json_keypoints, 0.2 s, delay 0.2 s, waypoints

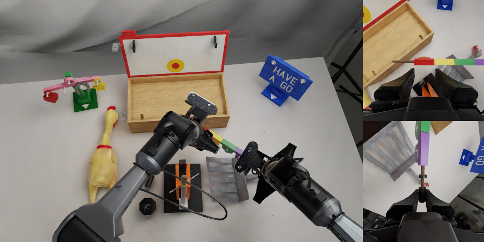R 273 -223 162, 28 -20 -94, 72 -61 34, 15. L 395 -40 175, 32 -29 -90, -66 -75 1, 46. Camera 94 30 899, 43 -4 -90, -9 -100 0
{"right": {"points": [239.2, -199.5, 274.9, 260.9, -212.6, 156.4, 285.7, -233.6, 168.3]}, "left": {"points": [356.5, -5.4, 283.5, 372.7, -64.8, 175.3, 416.5, -14.9, 174.9]}}

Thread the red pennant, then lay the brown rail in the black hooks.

{"right": {"points": [241.3, -198.2, 276.2, 267.6, -215.2, 159.9, 281.9, -227.3, 166.7]}, "left": {"points": [346.9, 7.0, 312.2, 362.0, -51.7, 203.5, 405.4, -2.0, 202.7]}}
